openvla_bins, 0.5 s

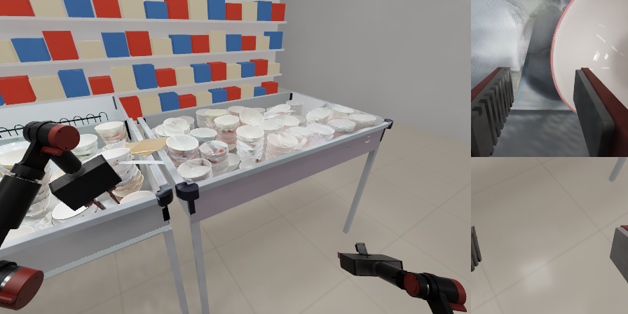R 409 350 792, 1 21 98, 100 3 -2, 70. L -391 147 699, 12 68 72, 73 -55 40, 33. Base. Camera 582, 0 -87 -50

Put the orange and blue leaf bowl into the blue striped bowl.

128 128 128 128 128 128 255 114 119 96 129 127 127 124 128 128 128
